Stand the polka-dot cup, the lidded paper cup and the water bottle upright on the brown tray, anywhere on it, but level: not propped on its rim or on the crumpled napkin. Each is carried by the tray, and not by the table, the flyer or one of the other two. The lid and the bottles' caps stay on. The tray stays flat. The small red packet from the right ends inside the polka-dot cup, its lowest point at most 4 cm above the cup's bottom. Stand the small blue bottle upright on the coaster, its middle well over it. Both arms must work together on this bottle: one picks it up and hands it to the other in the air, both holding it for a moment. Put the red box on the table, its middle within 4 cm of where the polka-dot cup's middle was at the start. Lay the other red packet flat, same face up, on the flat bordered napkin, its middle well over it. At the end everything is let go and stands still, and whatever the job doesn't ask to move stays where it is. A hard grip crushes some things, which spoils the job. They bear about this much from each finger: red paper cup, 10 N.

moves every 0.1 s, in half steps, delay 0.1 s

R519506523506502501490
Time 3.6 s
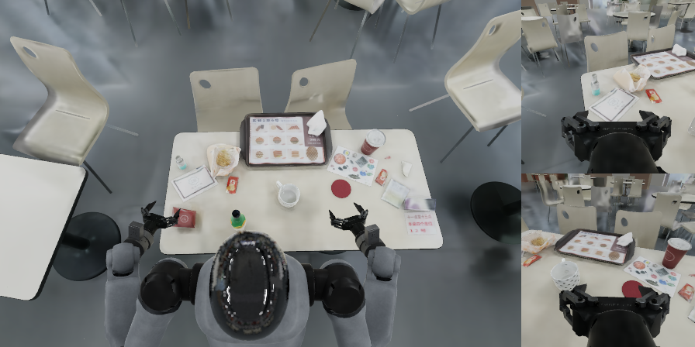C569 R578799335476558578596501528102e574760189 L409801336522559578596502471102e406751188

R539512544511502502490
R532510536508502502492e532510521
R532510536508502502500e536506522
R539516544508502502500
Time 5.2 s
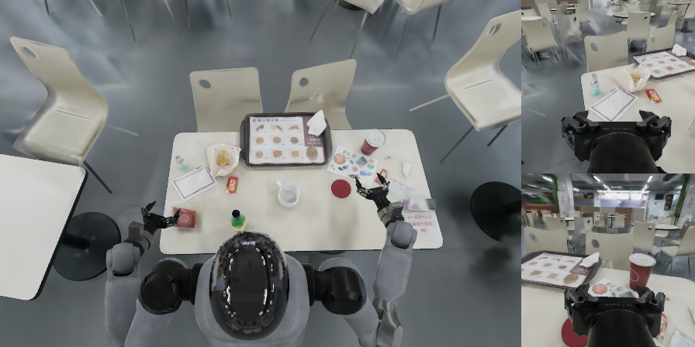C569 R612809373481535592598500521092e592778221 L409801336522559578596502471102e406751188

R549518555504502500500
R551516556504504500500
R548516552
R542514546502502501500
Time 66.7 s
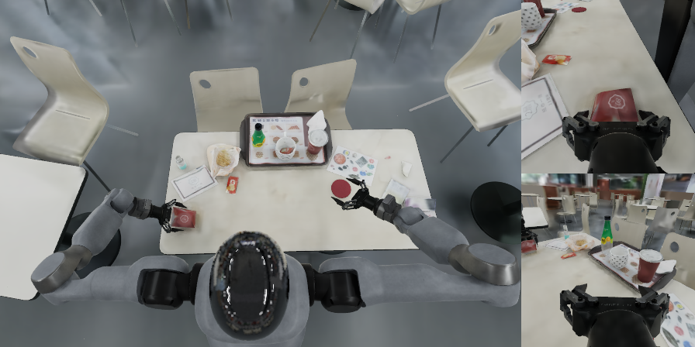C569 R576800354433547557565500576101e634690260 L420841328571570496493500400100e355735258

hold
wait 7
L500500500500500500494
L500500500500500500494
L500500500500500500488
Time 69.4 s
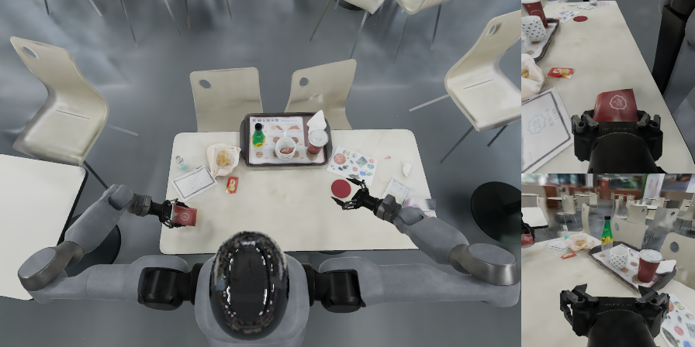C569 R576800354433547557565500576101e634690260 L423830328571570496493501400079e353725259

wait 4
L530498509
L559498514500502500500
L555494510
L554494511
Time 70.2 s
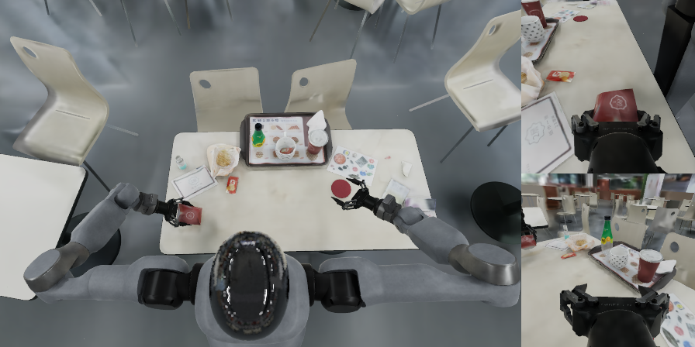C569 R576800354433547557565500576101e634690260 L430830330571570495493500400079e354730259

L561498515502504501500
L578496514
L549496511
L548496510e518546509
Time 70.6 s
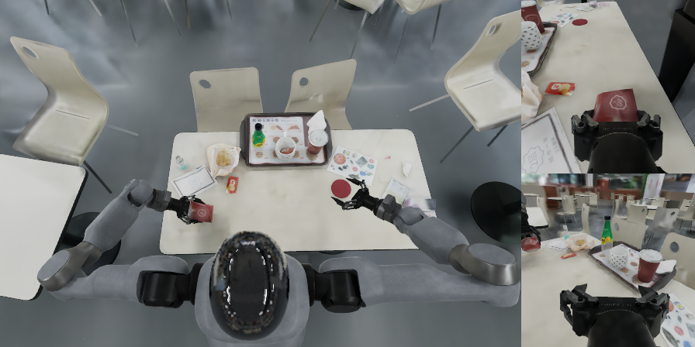C569 R576800354433547557565500576101e634690260 L442830332571570494491501400079e357740260

L559498514500504500500
L579492517
L548496513
L548498510500502500500
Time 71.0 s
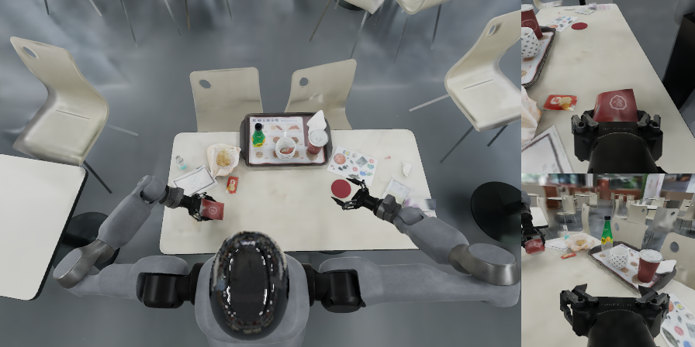C569 R576800354433547557565500576101e634690260 L453830335571570493490501401079e362751263

L559500514500504500500
L577496516
L546498509
L546498509500502500500
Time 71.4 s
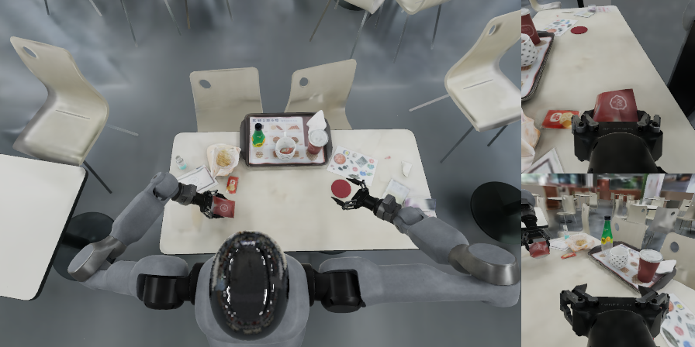C569 R576800354433547557565500576101e634690260 L465830338571570492488501401079e367759268

L559500514499504502500
L575498515
L544500512
L542502511500502500500
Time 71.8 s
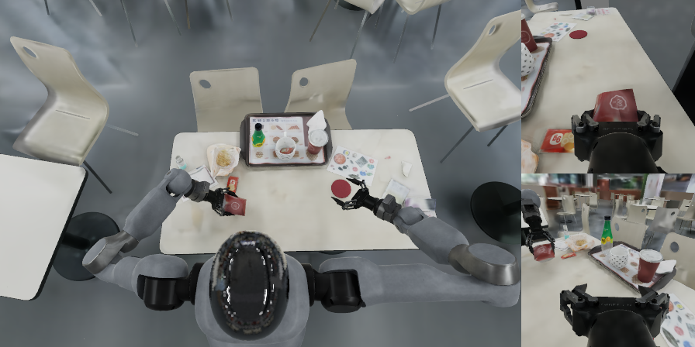C569 R576800354433547557565500576101e634690260 L476829340571570490486501401079e373766274

L556504515
L575500515501504498500
L545502511e522510534
L544502512e522508534
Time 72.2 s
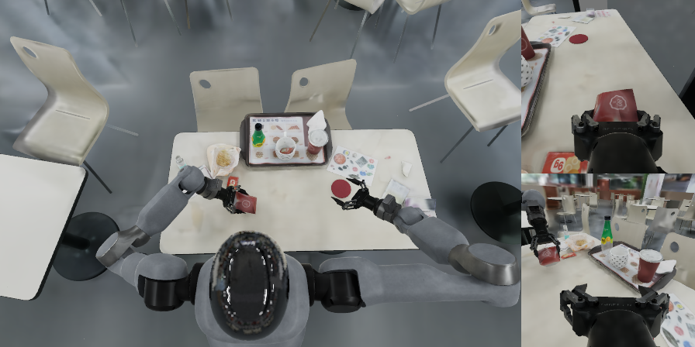C569 R576800354433547557565500576101e634690260 L488829342571570489484501401079e380771280

L553506517499502502500
L572502515
L542504511
L542506511
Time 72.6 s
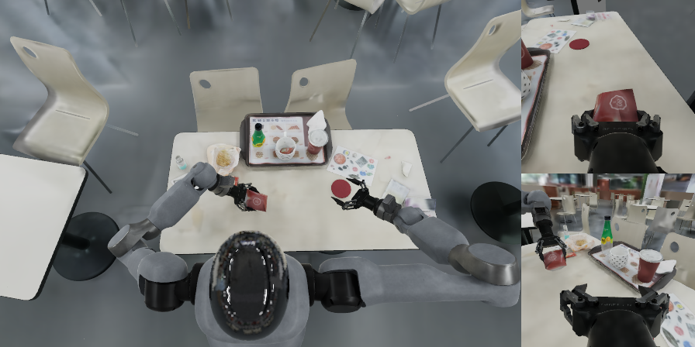C569 R576800354433547557565500576101e634690260 L499830345571570488482501402079e387774287

L557508518499502502500
L574502516
L541504513
L541508513
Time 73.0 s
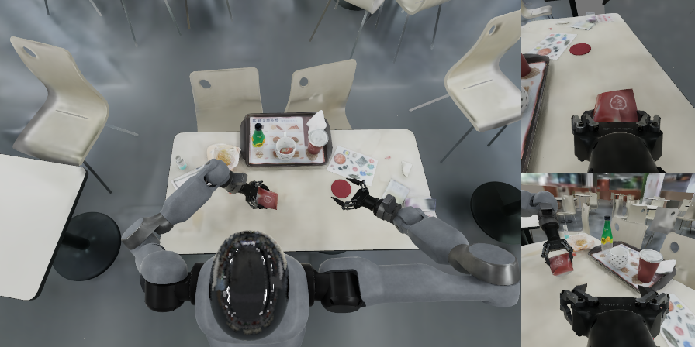C569 R576800354433547557565500576101e634690260 L511830347570570487481501402079e396777293

L555510517
L572508515
L541508513
L538514514
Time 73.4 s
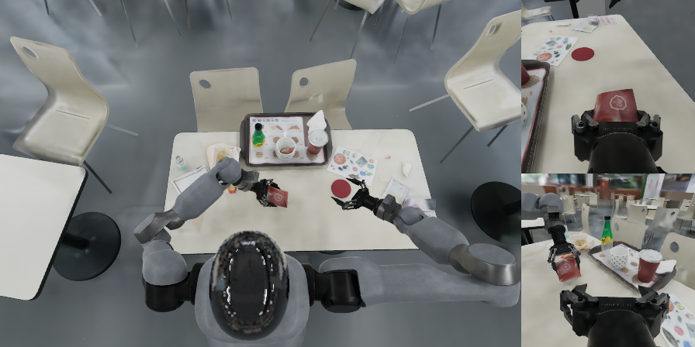C569 R576800354433547557565500576101e634690260 L522831350570570487481501402079e404780298

L543518514
L549516511
L535516512
L526514511
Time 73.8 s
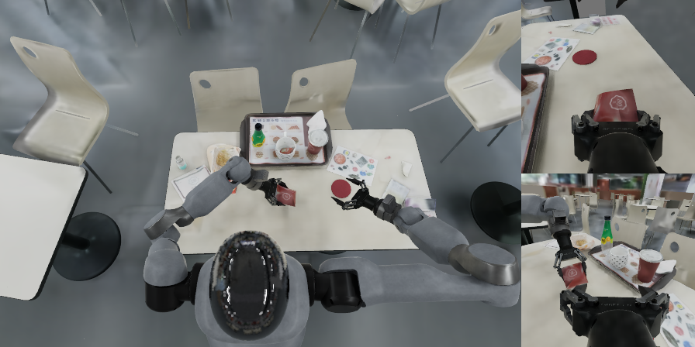C569 R576800354433547557565500576101e634690260 L530834351570570487481501402079e411781301

L513518505
L502520504
L498520503
L500518500
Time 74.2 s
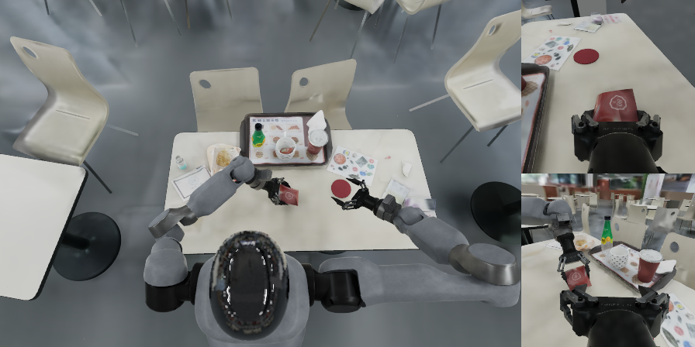C569 R576800354433547557565500576101e634690260 L533837353570570487481501402079e415782302

L501516498
L498516499
L500516500
L500514500
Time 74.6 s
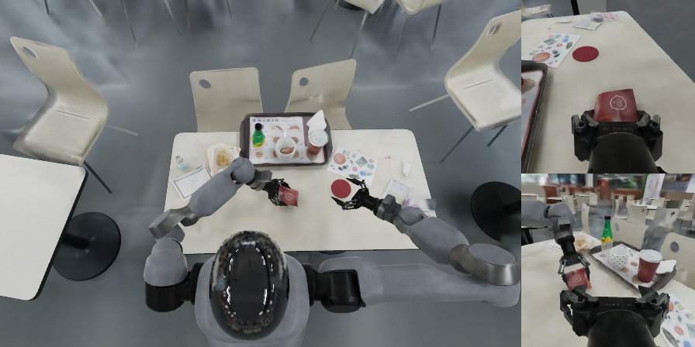C569 R576800354433547557565500576101e634690260 L534839353570570487481501402079e415782302

L500508500
L500506500
L500504500
hold
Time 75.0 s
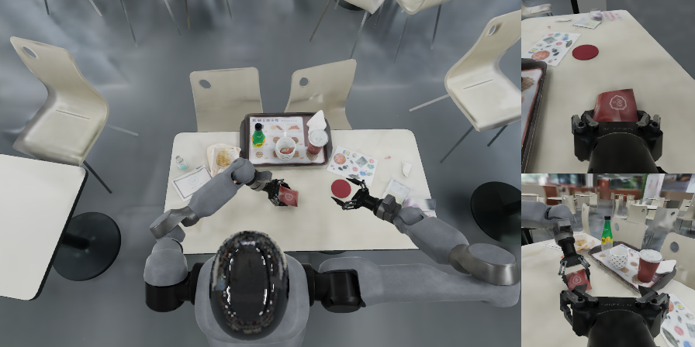C569 R576800354433547557565500576101e634690260 L534841353570570487481500402079e415782302

hold
L498502499500500500523
L500502500500500500523
L500500500500500500517
L499500502500500500505
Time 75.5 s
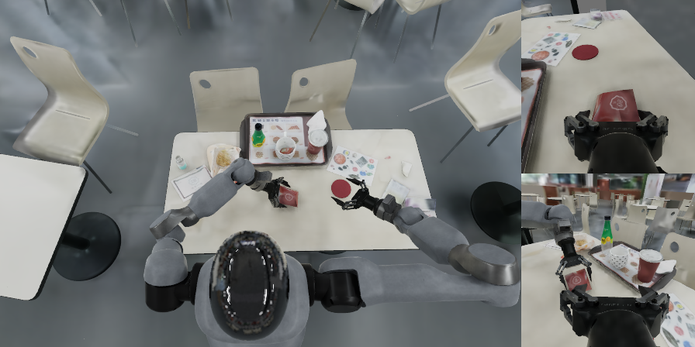C569 R576800354433547557565500576101e634690260 L534841353570570487481501402098e415782302

hold
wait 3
L476476504
L453452509
L430428519502500501500
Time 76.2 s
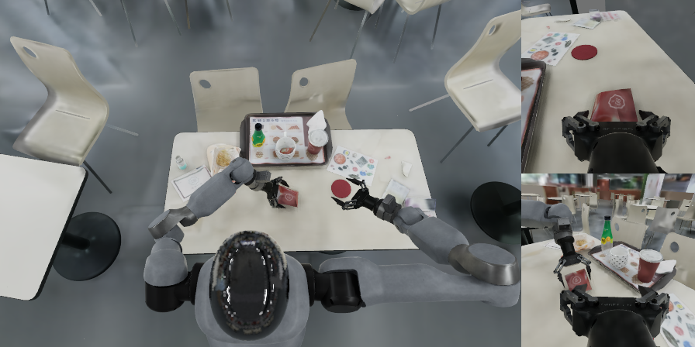C569 R576800354433547557565500576101e634690260 L531838353570570486481500402100e413781302

L424418518503504502500
L440436515506516510500
L458458512507526520500
L467476508507530523500
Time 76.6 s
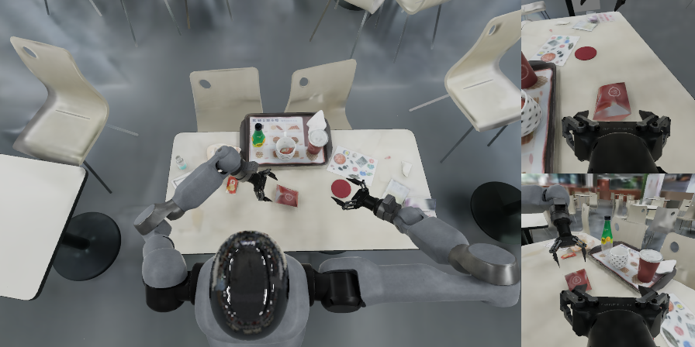C569 R576800354433547557565500576101e634690260 L518826356567573484477500403100e404775305

L466482510508530521500e496428572
L463490511511532521500e494422569
L457496514513532522500
L455500513511532521500
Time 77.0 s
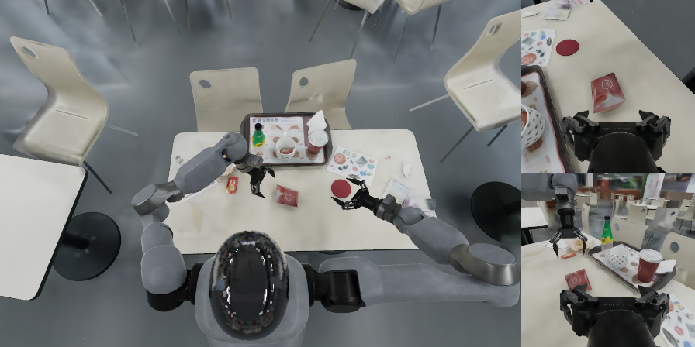C569 R576800354433547557565500576101e634690260 L510822357548584475452501412100e405760321

L461498511510532518500e506438545
L460498513511532516500e500434542
L453500516513532517500
L452500513512532514500
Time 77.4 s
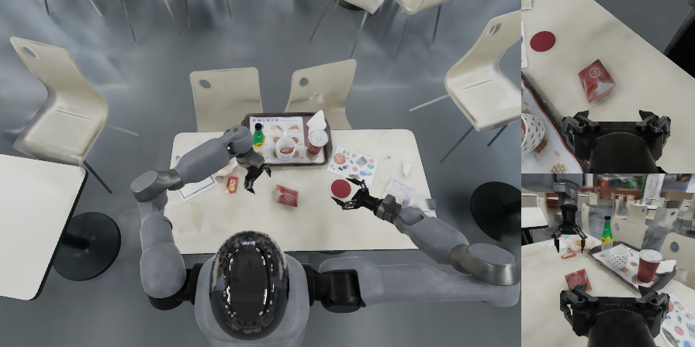C569 R576800354433547557565500576101e634690260 L502821360530591473432501426100e406749329

L459498510513534513500
L459500510514536511500e491442523
L457498509513536510500e488438521
L450498514514534508500
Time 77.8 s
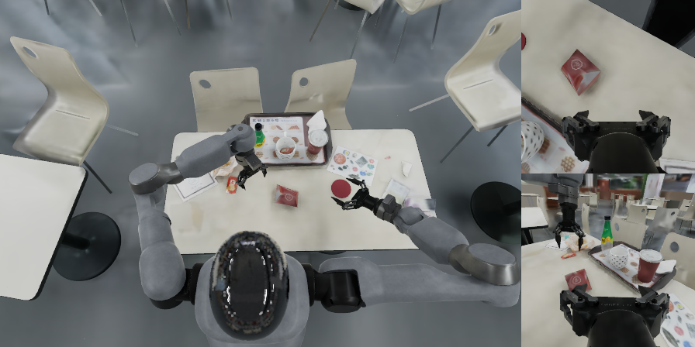C569 R576800354433547557565500576101e634690260 L493821362516596476416501446100e406741333

L453500512512536507500
L453500509510536506500e481454505
L454500510511536504500e478446506
L450498514511536504500
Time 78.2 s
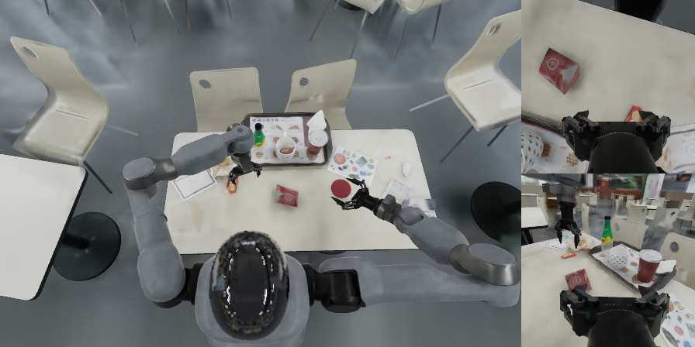C569 R576800354433547557565500576101e634690260 L484821365506598482405501469100e402733334

L455500508510538503500
L475500503504522500500
L477500503503518499500e487454502
L475500506504522500500e488442504
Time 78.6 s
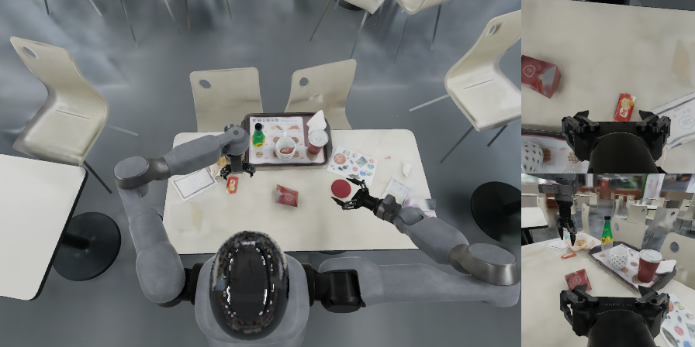C569 R576800354433547557565500576101e634690260 L477821367502599487400501490100e398727333

L467498508505520503500
L480500502502514501500
L486500501501512498500e495466501
L487500502501512498500e498458503
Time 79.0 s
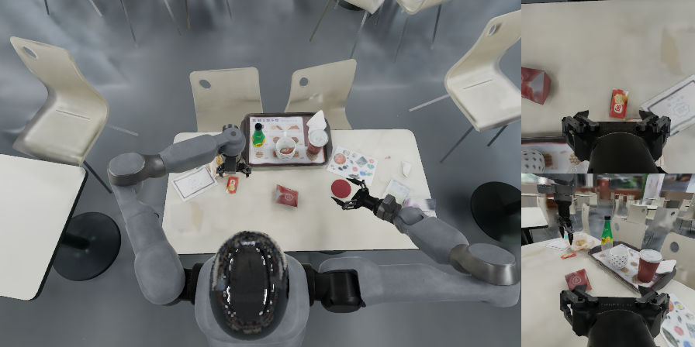C569 R576800354433547557565500576101e634690260 L472821368500599489400501503100e396720333

L482500503502510501500
L485502502502510501500
L486500501502510501500
L488500500500510500500e500472500
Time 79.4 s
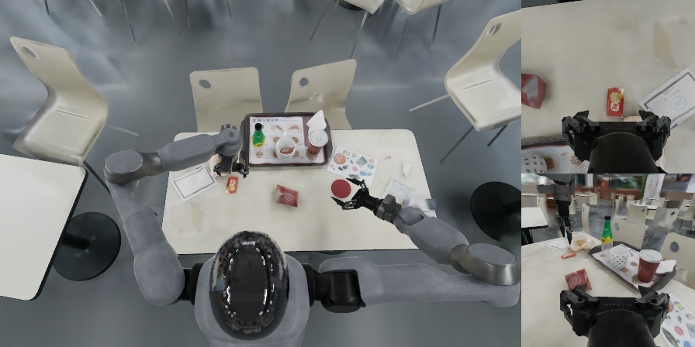C569 R576800354433547557565500576101e634690260 L469821369499600490401500510100e396715334

L493500500e503468502
L495500501
hold
hold
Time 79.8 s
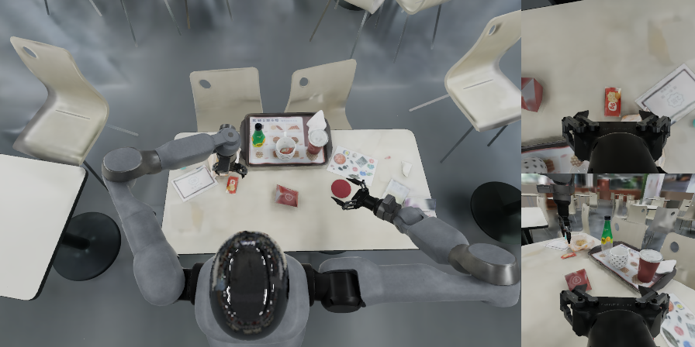C569 R576800354433547557565500576101e634690260 L468821369499599490401500514100e396711334

hold
L503524499500504500462
L504550498500506500462
L500566493500504500471
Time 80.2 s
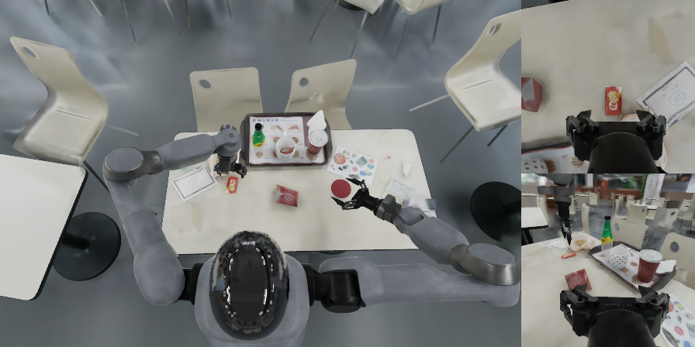C569 R576800354433547557565500576101e634690260 L469824369499600491401501516082e397713334

L497560493500500500490
L498548496
L499538497
L498524499
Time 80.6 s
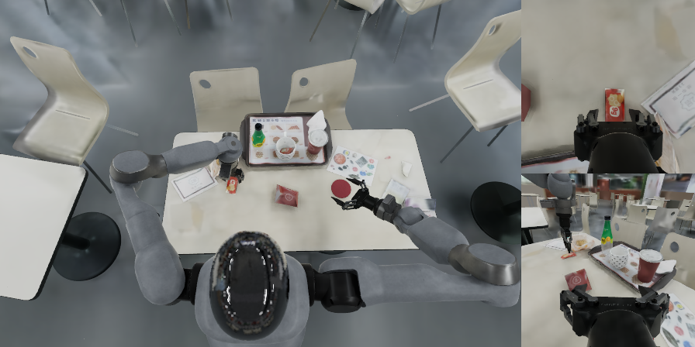C569 R576800354433547557565500576101e634690260 L469834368499600490401501517063e398718335

L497520498
L500520500e510498506
L499522497e512496507
L497516501
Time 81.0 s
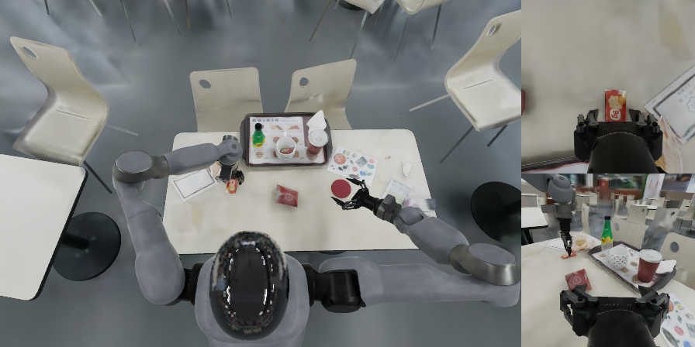C569 R576800354433547557565500576101e634690260 L469839368499600490401501516063e399720335

L496512502
L498512499
L499514497
L498514499
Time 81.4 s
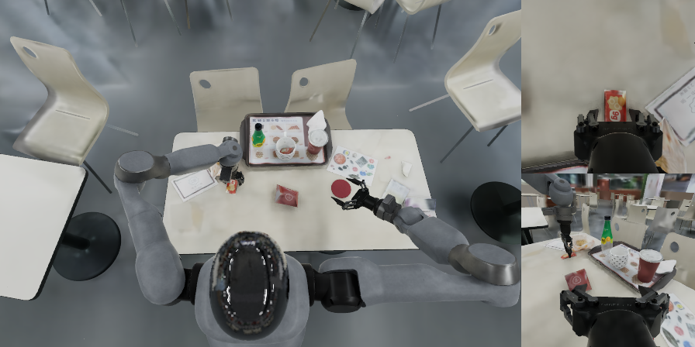C569 R576800354433547557565500576101e634690260 L468842368499600490401501516063e400720336

L498510499e510490506
L498504499e509488505
hold
hold
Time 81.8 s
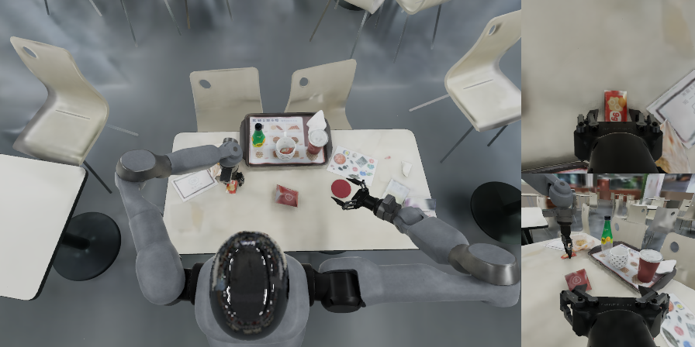C569 R576800354433547557565500576101e634690260 L468843368499600490401501517063e401719336

hold
L499502502500500500494
L499502502500500500494
L500502500500500500488
L501502498500500500488
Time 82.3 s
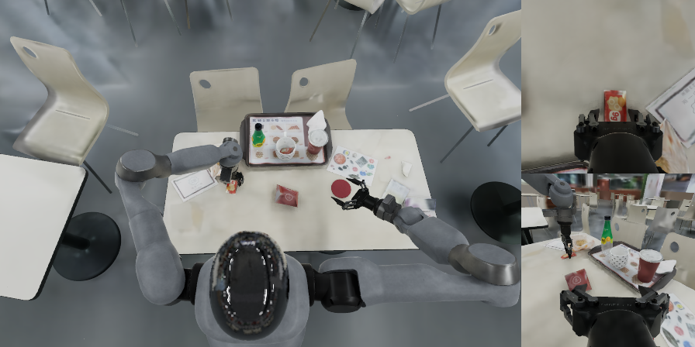C569 R576800354433547557565500576101e634690260 L468843368499600491401501517059e401719336

L501502498500500500488
L499502497500500500488
L500502496500500500488
L500502496500500500488
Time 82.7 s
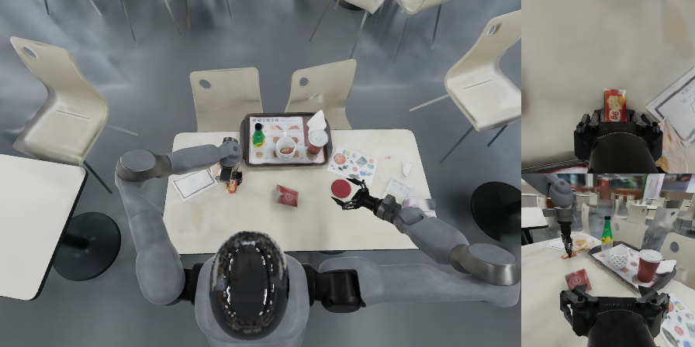C569 R576800354433547557565500576101e634690260 L468842368499600491401501516044e401719336

L499502495499500502488
L498502496499500502488
L498502496500500500488
L498502496498500499488
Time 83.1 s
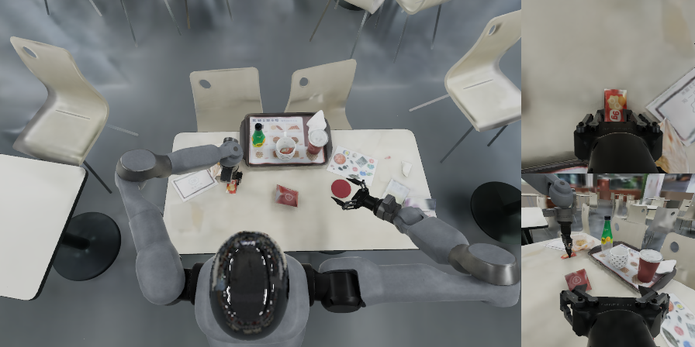C569 R576800354433547557565500576101e634690260 L469842368499600491401500516036e402719336

L498502496497500501494
L498502496499500502494
L497482498500500500494
L497462498500500500504
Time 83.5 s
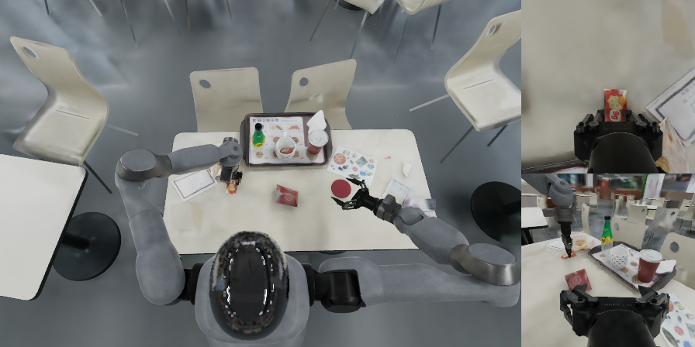C569 R576800354433547557565500576101e634690260 L468842367499600490401501516035e401719336

L487440506
L482432510
L488456509
L502480508
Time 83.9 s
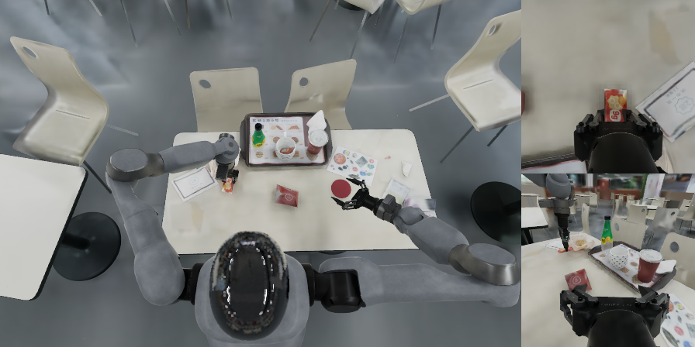C569 R576800354433547557565500576101e634690260 L465833367498599490401500516035e397714335

L505494503
L504494505
L503494507
L503494507
L503494507
L501494505
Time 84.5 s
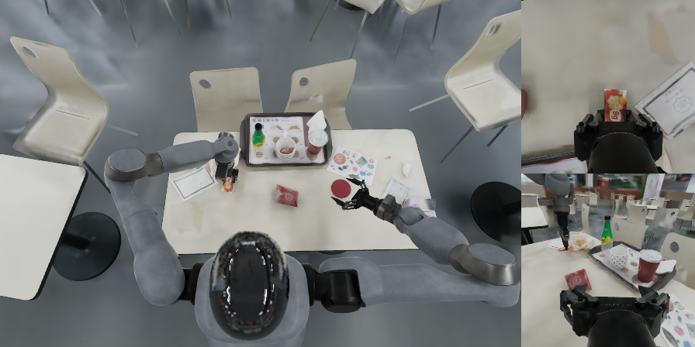C569 R576800354433547557565500576101e634690260 L465832367499599490401501516035e397713334

L501496503
hold
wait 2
L491500488500490500500
L481500473500478500500
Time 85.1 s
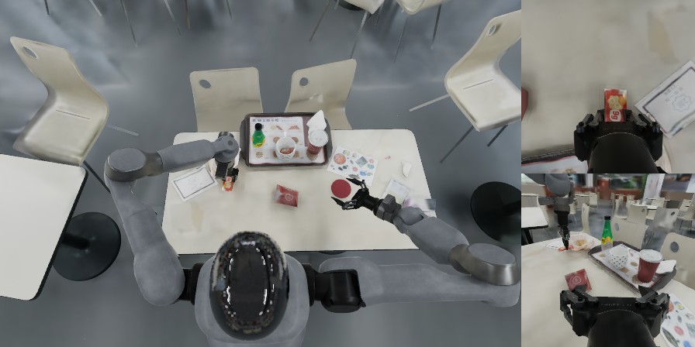C569 R576800354433547557565500576101e634690260 L465832367499600491401500515035e396713334

L467502462500468500500
L460502458500464500500
L451502461497464501500
L450502467497464501500
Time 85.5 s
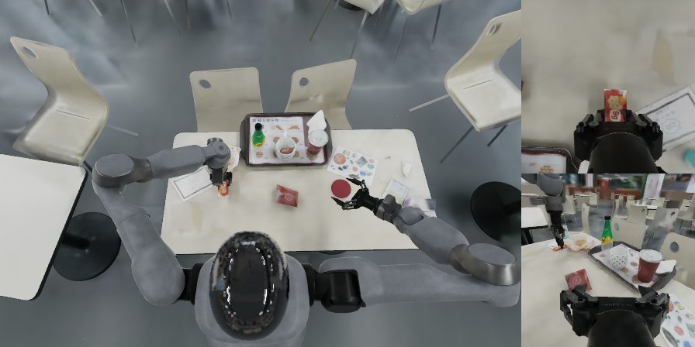C569 R576800354433547557565500576101e634690260 L458832361501600491400501491035e388713328

L444502481500462500500
L442502484500462500500e447512452
L442502491500462500500e452514452
L444502497498462499500
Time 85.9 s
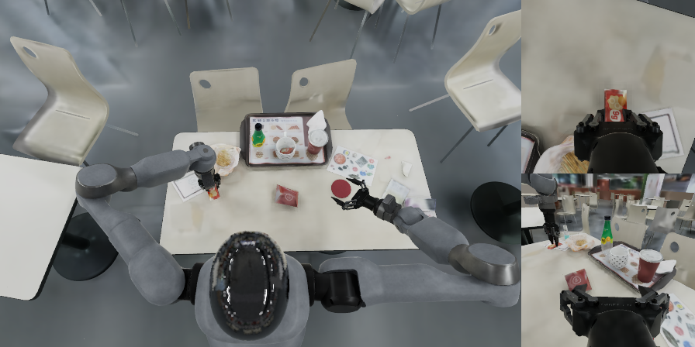C569 R576800354433547557565500576101e634690260 L447832358503600492407500464035e378713320

L444502504498462499500
L440504511500462500500
L440504518500460500500
L443502522500460500500
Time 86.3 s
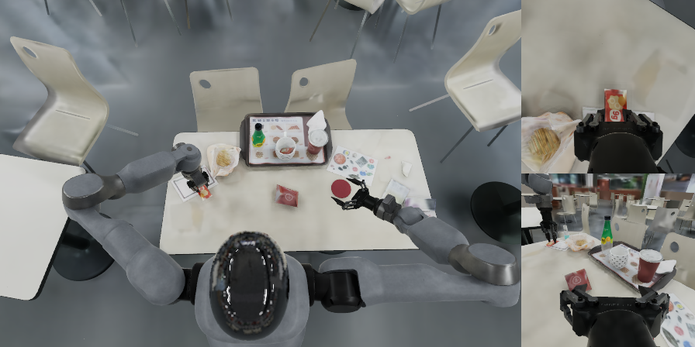C569 R576800354433547557565500576101e634690260 L437832359506600492417501444035e371714313

L449502535502460501500
L455502543500460500500e493518489
L468512546500468500500e502522501
L474520543500474500500
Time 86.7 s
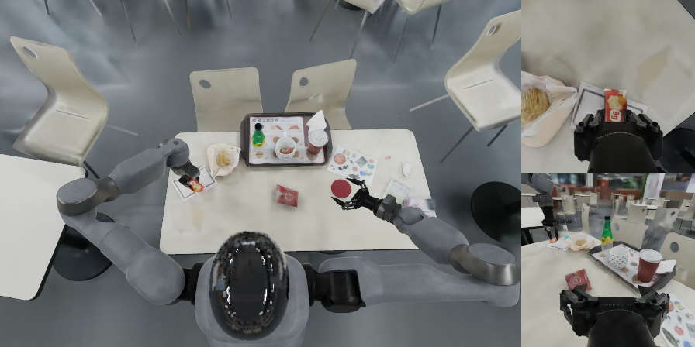C569 R576800354433547557565500576101e634690260 L426832366508600494438501421035e369716309

L484520535500482500500
L485514528502486501500
L492516514502492501500
L498520503
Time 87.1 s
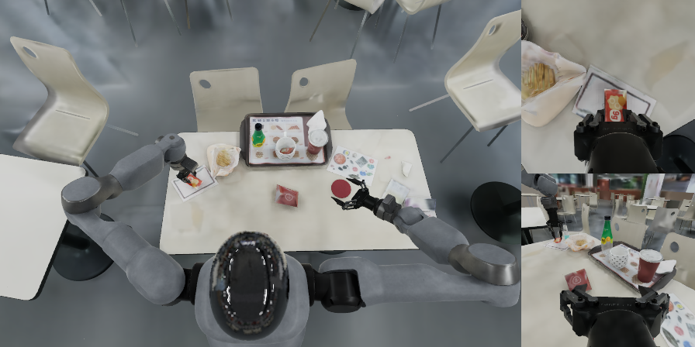C569 R576800354433547557565500576101e634690260 L423835372509600496448501415035e370718311

L500520500
L497518501
L496516500
L497516498
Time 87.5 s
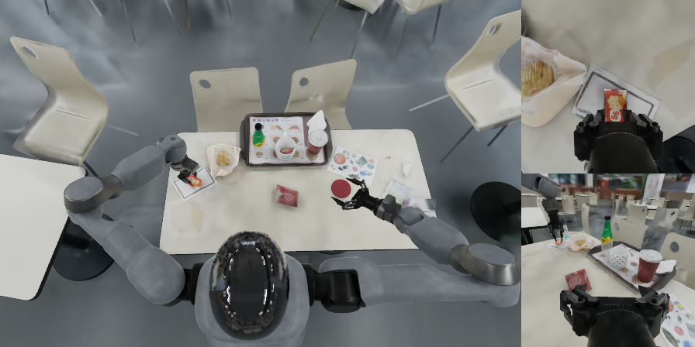C569 R576800354433547557565500576101e634690260 L423838373509600496449501414035e371719311

L497516498
L498516499
L498510499
L498506499
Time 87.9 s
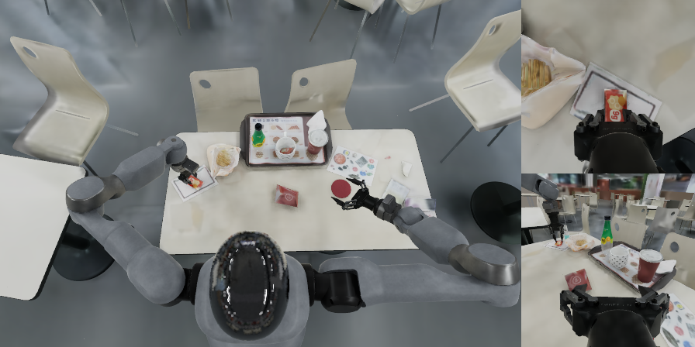C569 R576800354433547557565500576101e634690260 L423840373509600496449501414035e371720312

L497504498
L497504498
L497504498
L497504498
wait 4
L500500500500500500525
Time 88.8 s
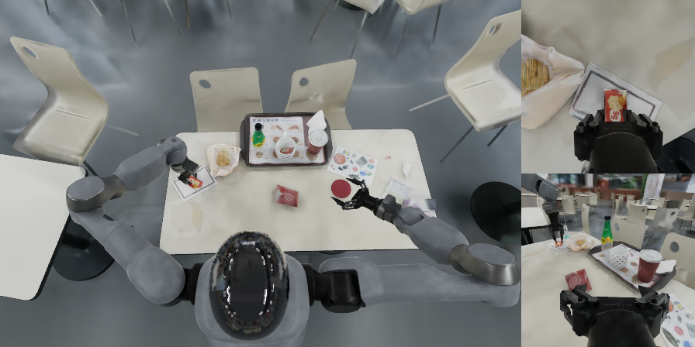C569 R576800354433547557565500576101e634690260 L423841372509600496449501414036e371720312

L500498500500500500525
L500498500500500500518
L500500500500500500505
hold
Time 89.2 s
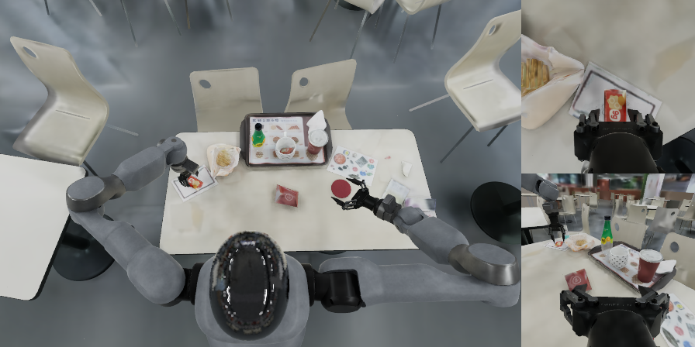C569 R576800354433547557565500576101e634690260 L423841372508600496449501414058e371720312

hold
L499466502
L495434504
L490438494496490491500
L484458476493480484500
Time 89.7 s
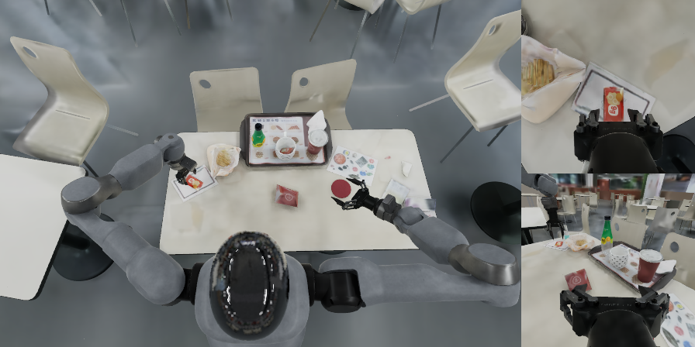C569 R576800354433547557565500576101e634690260 L422833372510599495450501414058e369718309

L474482470490474482500
L483490478492474479500
L477498484493472477500
L469500489493470477500
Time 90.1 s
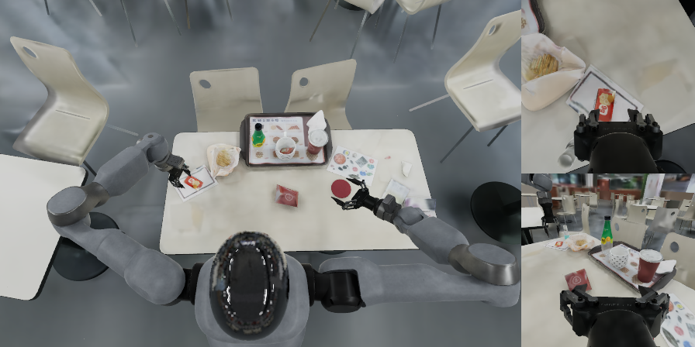C569 R576800354433547557565500576101e634690260 L418829367525597492466501406058e363717301

L467500501494470478500
L467500508496470476500
L465500512497470477500e486516466
L461500514499470478500e487516467
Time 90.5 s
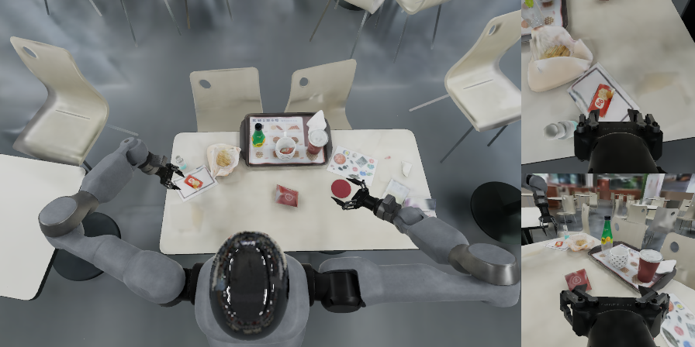C569 R576800354433547557565500576101e634690260 L413829366543590495486501401058e360718293

L466498514500470477500
L465500516500470477500
L465502516502470478500
L465502519503470479500
